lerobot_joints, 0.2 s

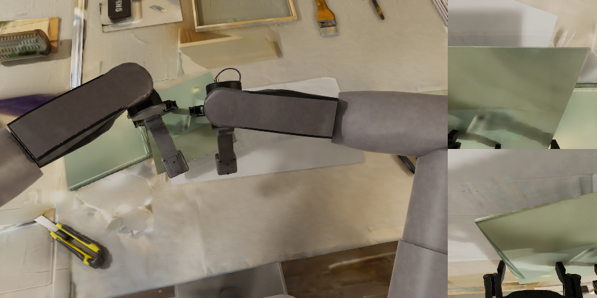R joints 106 26 -108 -94 -20 -12 63, 520 -33 58, 51 7 -86, 1 100 8, 70. L joints -116 26 121 -88 2 -13 -65, 522 106 63, 37 6 -93, -27 96 -4, 70. Camera 155 -11 700, 37 -5 -93, -17 -99 -1
{"right_j1.pos": 105.9, "right_j2.pos": 25.6, "right_j3.pos": -108.4, "right_j4.pos": -94.4, "right_j5.pos": -20.1, "right_j6.pos": -12.3, "right_j7.pos": 63.4, "right_grip.pos": 100, "left_j1.pos": -116.1, "left_j2.pos": 25.6, "left_j3.pos": 120.6, "left_j4.pos": -88.5, "left_j5.pos": 1.7, "left_j6.pos": -12.6, "left_j7.pos": -65.1, "left_grip.pos": 100}

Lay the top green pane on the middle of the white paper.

{"right_j1.pos": 108.7, "right_j2.pos": 30.7, "right_j3.pos": -111.1, "right_j4.pos": -99.5, "right_j5.pos": -19.7, "right_j6.pos": -12.0, "right_j7.pos": 60.9, "right_grip.pos": 100, "left_j1.pos": -117.2, "left_j2.pos": 20.4, "left_j3.pos": 120.1, "left_j4.pos": -87.8, "left_j5.pos": -0.7, "left_j6.pos": -10.2, "left_j7.pos": -63.7, "left_grip.pos": 100}
